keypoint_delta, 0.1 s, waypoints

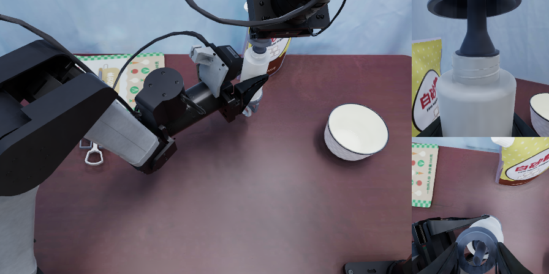R 99 331 376, -19 89 43, 97 11 21, 31. L 99 426 378, 84 -10 54, 54 -2 -84, 44. Camera 584, 3 87 49, 100 -3 0

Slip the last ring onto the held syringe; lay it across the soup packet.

R503510497511498509487496502 L499500500494500511507498490
